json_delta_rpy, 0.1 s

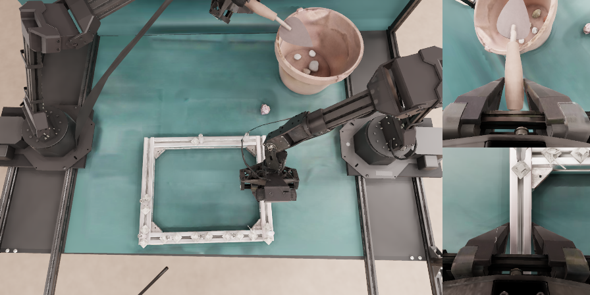R -166 -138 22, -52 -2 -85, -4 100 0, 30. L 283 -82 263, 8 -65 -75, -73 47 -49, 27. Camera -302 -6 895, 31 -1 -95, 2 -100 1

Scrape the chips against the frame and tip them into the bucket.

{"right": {"grip": 0.00}, "left": {"position": {"x": -11.4, "y": 17.9, "z": -5.1}, "rotation": {"roll": 0.9, "pitch": 2.6, "yaw": -1.5}, "grip": 0.23}}
